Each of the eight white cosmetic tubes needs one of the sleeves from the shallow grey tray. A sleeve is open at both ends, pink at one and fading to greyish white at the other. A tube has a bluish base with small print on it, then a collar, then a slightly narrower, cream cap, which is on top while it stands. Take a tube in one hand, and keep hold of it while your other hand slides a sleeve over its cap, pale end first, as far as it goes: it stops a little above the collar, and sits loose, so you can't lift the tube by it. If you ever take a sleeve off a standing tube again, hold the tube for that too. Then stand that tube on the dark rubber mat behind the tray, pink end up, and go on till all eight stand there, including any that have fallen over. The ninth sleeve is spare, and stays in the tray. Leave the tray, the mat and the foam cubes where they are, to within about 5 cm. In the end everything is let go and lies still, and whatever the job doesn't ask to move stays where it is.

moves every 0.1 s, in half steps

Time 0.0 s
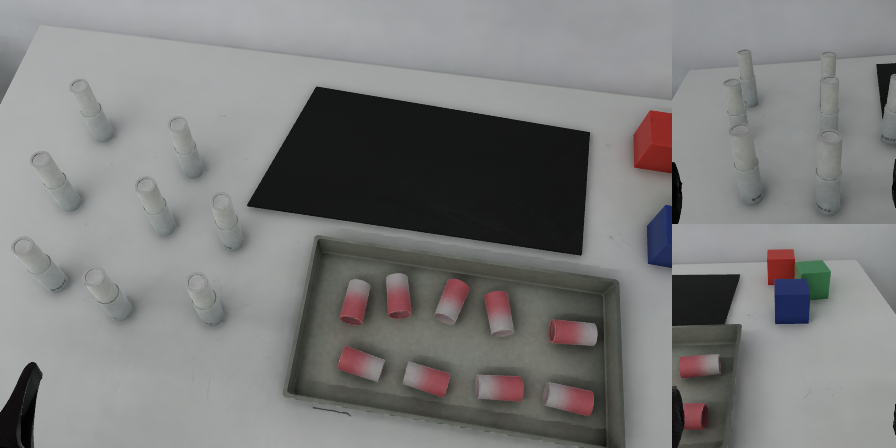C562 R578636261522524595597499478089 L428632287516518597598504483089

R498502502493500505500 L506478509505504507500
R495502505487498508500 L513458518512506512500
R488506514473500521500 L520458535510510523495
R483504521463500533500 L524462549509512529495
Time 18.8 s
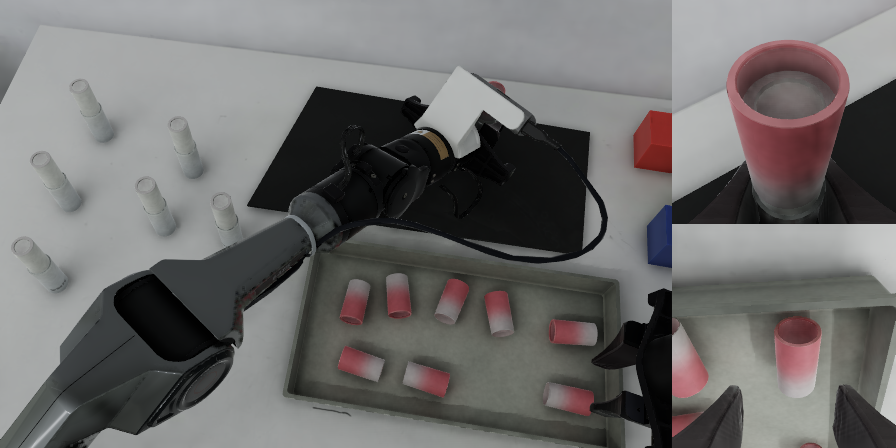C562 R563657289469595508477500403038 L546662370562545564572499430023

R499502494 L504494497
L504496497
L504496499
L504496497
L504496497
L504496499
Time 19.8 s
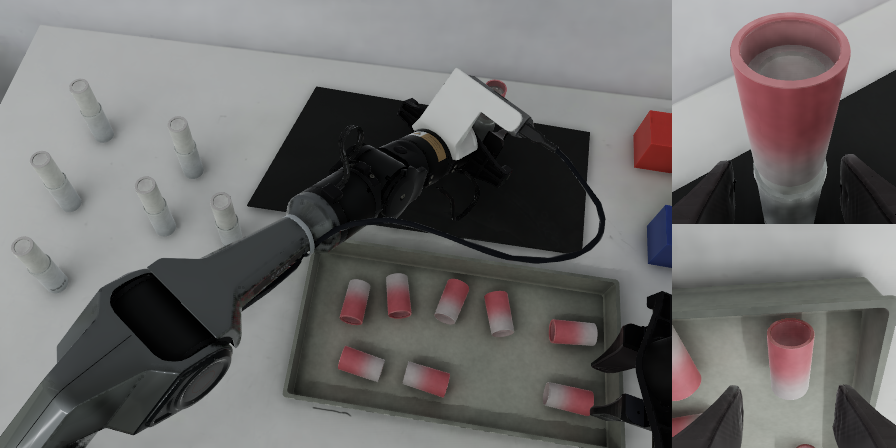C562 R563657288468595507477499403038 L545663369562547563572499430044

L462442458499496496500
L442420443498490490500
L422422426500478486500
L411434416499468482500
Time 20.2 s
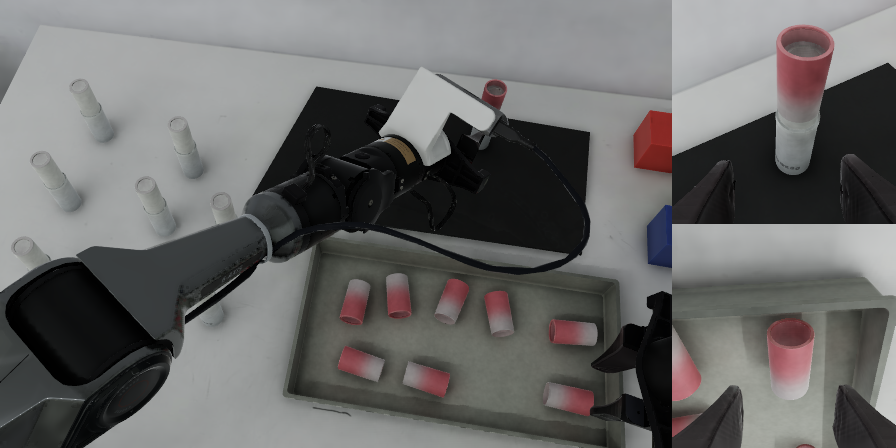C562 R563657288468595507477499403038 L533652359558547566577494437044

L399454408502460486500
L397472398502454489500
L395480394504456497500
L390488393505456503500
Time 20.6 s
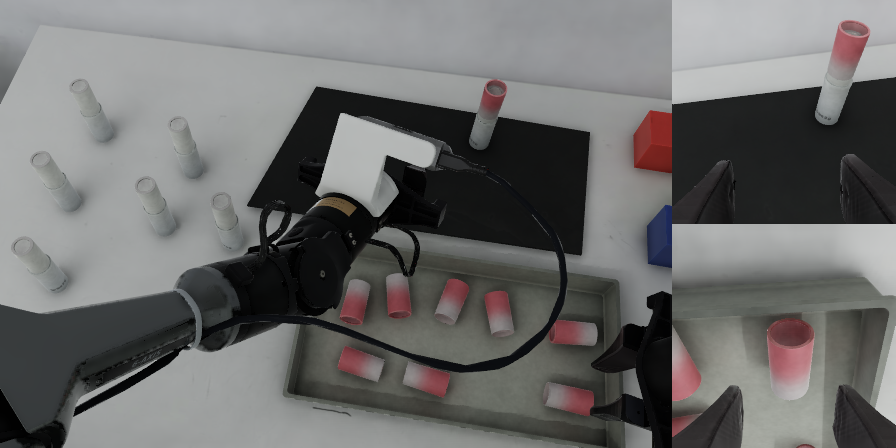C562 R563657288468595507477499403038 L515643342542542580590488459044

L386494392503460508500
L384500392504464513500
L386508392503472518500
L388512391502476522500
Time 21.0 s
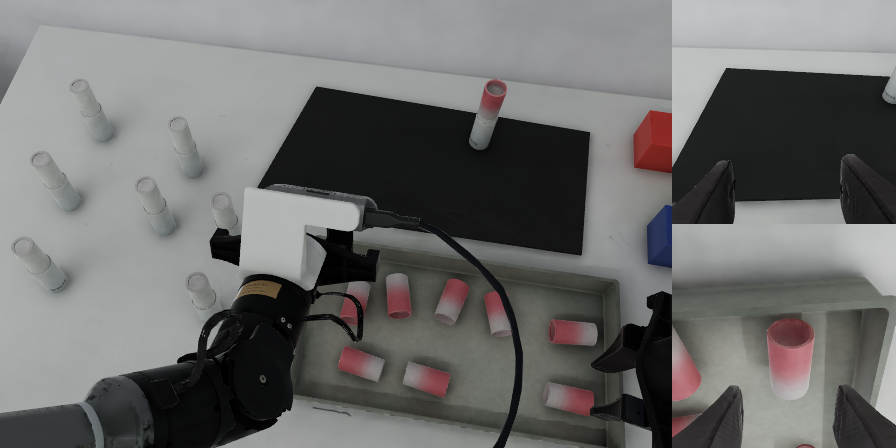C562 R563657288468595507478499403038 L494637324521540589598490481044

L388518391500482524500
L388522391500486524500
L396542402500492524500
L406560415502496524500
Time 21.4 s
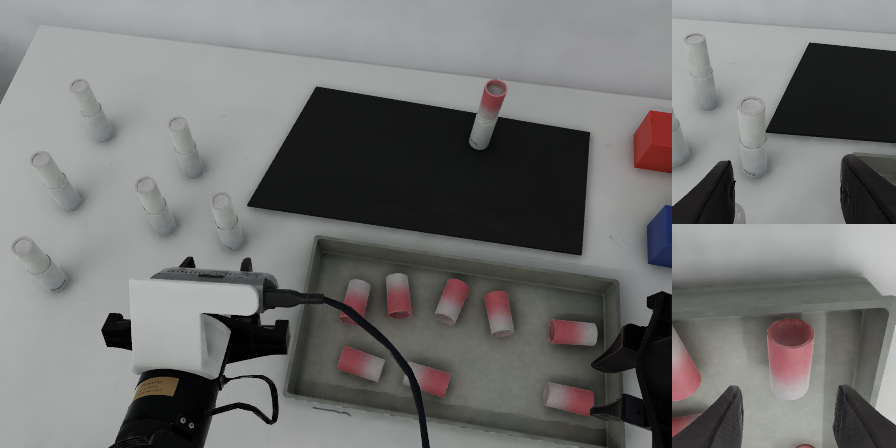C562 R563657288468595507478499403038 L473635307508541591600495494044

L441586449499500520500
L470604479498502514500
L498600500498504511500
L511596506496506511500
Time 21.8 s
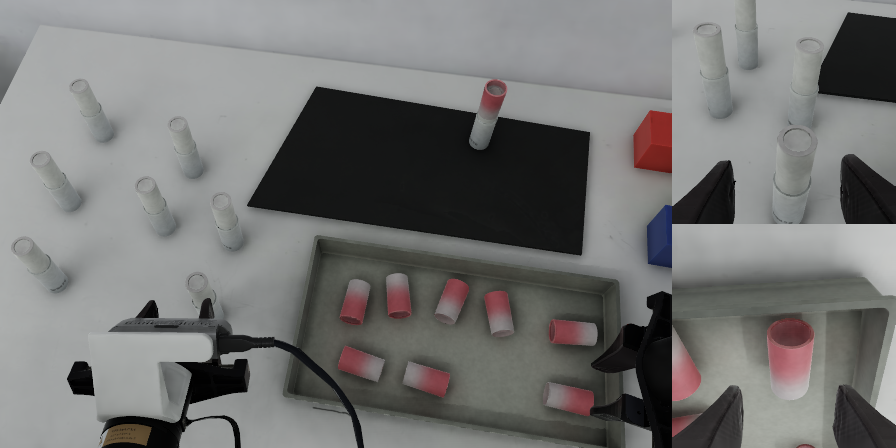C562 R563657288468595507478499403038 L466645303503542591600493499044

L513572506496508513500
L508556501496510515500
L506544497497510519500
L504542497497510521500
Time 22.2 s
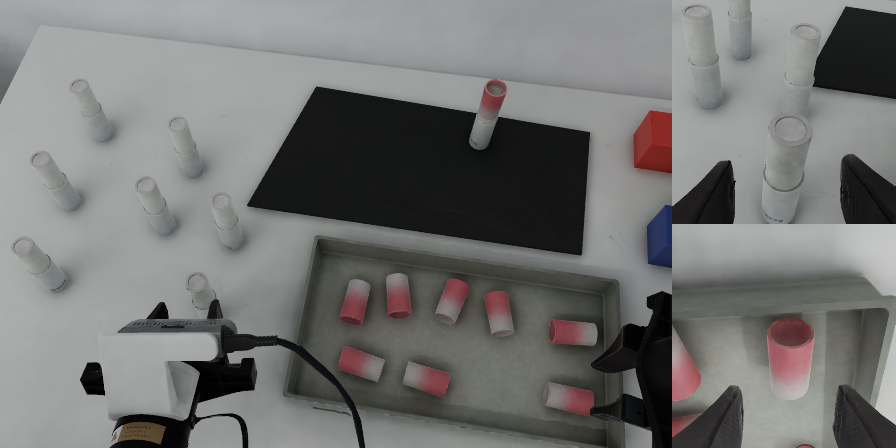C562 R563657288468595507478499403038 L467648304505542591600490499044

L504542497497510521500
L504542497497510521500
L502534498497508517500
L500526498498504513500
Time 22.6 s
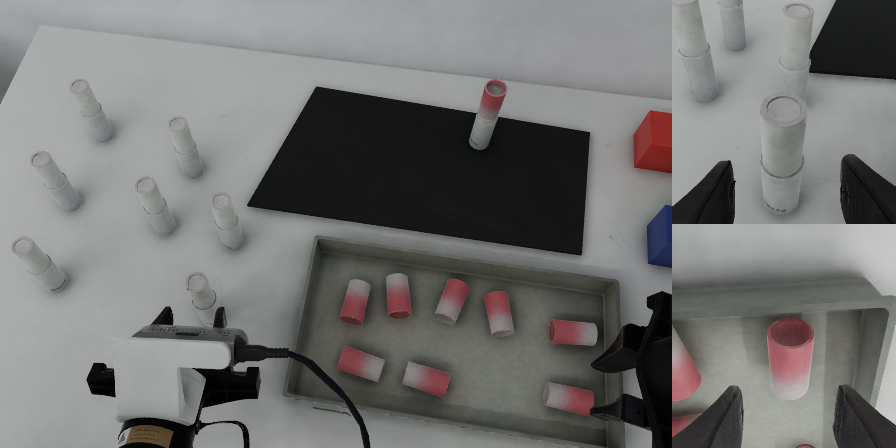C562 R563657288468595507478499403038 L467652303505543590600497495044

L498516498499502508500
L498508498
hold
hold
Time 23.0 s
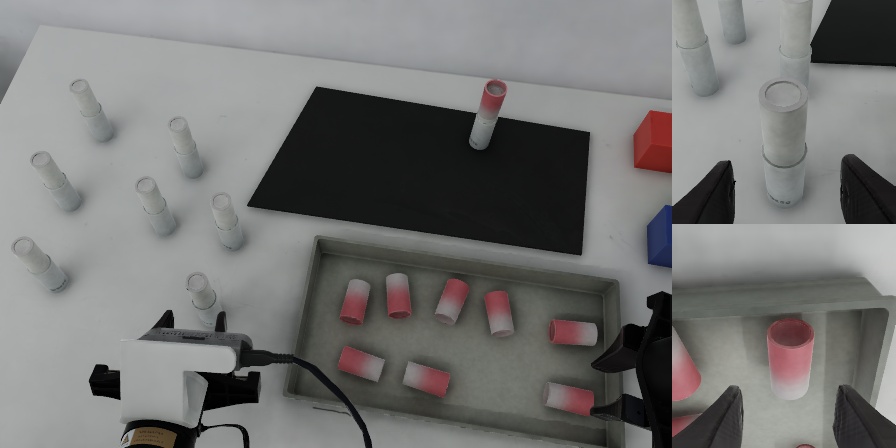C562 R563657288468595507478499403038 L467653303505544590600500495044

hold
hold
hold
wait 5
R496516501 L500514514
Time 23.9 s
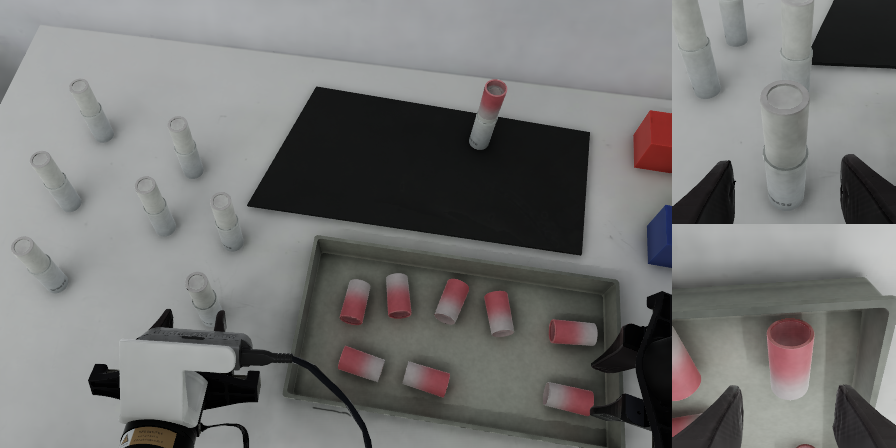C562 R563657288468595506478499403038 L467654303505543590600500495044

R492534503 L501528528
R489552504 L503538542
R487560508 L508544549
R489552508 L511538543
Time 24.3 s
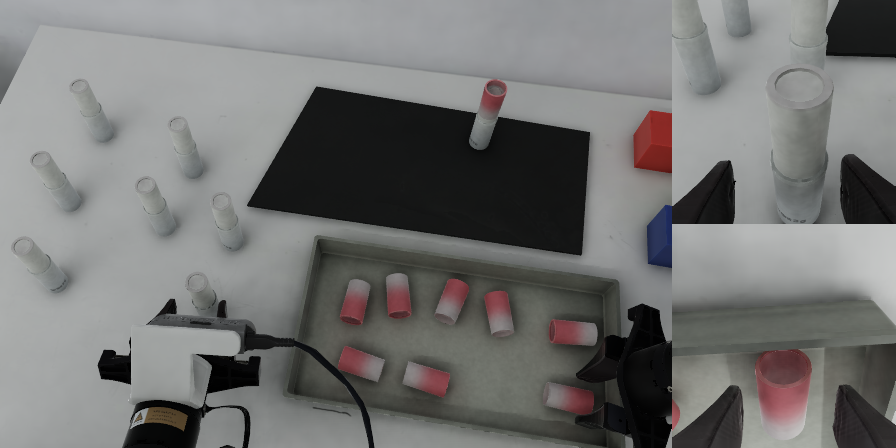C562 R561665288468595505478497402038 L466661309503544590600502495044

R491542510 L514528536501502494500
R495524507 L512512524501502494500
R497510507 L509500515501500494500
R499502504 L506492509503498493500
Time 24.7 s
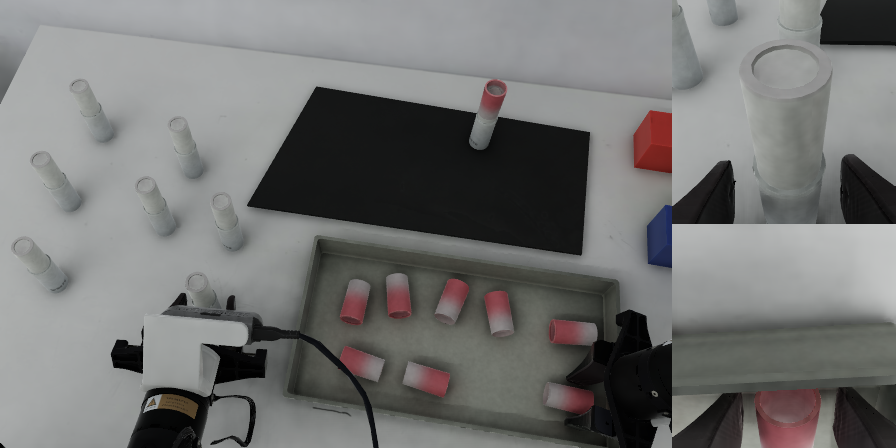C562 R560669288468595505478498402038 L467664312505544589600502493044

R499502504 L503490508501496494500
R499502504 L503490508501496496500
L503490508
L501492506
